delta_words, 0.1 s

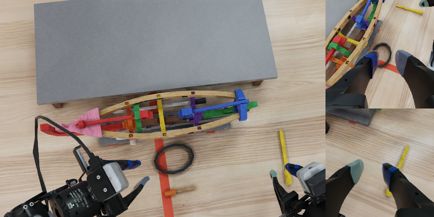R 230 745 76, -39 60 70, 88 3 47, 28. L -36 654 65, 77 46 44, 49 1 -87, 22. Camera 824, 0 97 26, 100 0 0

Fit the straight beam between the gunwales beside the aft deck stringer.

R right 10 down 10 near 12 tipnear 1 cw 7 tipright 1 close 1 L left 13 down 1 near 17 ccw 2 tipright 2 open 1
